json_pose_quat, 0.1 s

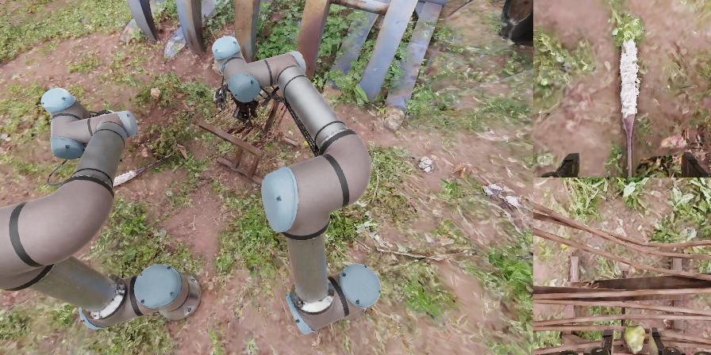R 584 35 275, 4 -16 -99, -85 51 -12, 34. L 482 549 215, 14 -2 -99, 86 50 11, 88. Camera -145 -40 1075, 51 2 -86, 0 -100 -2
{"right": {"position": [0.584, 0.035, 0.275], "rotation": [0.024, 0.489, -0.868, 0.080], "gripper": 0.034}, "left": {"position": [0.482, 0.549, 0.215], "rotation": [0.064, 0.498, 0.865, 0.025], "gripper": 0.088}}

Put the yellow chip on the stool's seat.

{"right": {"position": [0.584, 0.035, 0.279], "rotation": [0.023, 0.489, -0.869, 0.080]}, "left": {"gripper": 0.087}}
